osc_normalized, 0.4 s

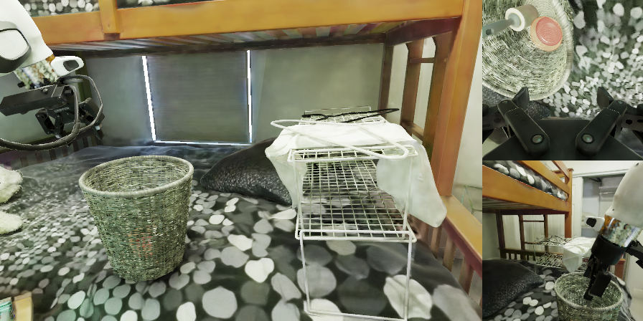R 366 -295 379, 17 -34 -92, 60 78 -18, 88. Camera -492 -237 551, 81 -50 -30, -53 -85 -5

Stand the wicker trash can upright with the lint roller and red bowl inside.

done
